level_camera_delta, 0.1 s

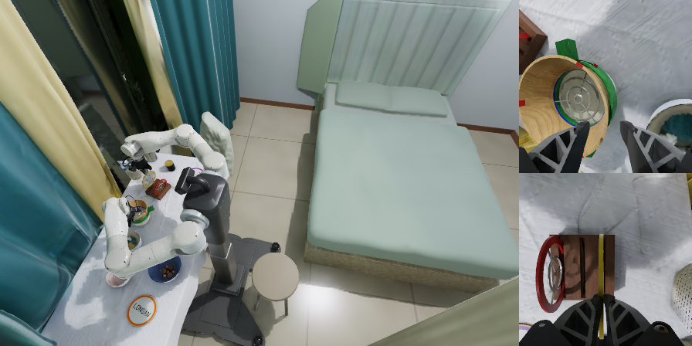R -718 1351 1094, -1 100 -1, -91 0 42, 4. L -718 1362 783, -8 95 30, 26 31 -91, 29. Camera 1519, 0 78 63, 100 0 0

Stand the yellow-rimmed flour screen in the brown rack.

R500503502501500500496 L500500500500500500501
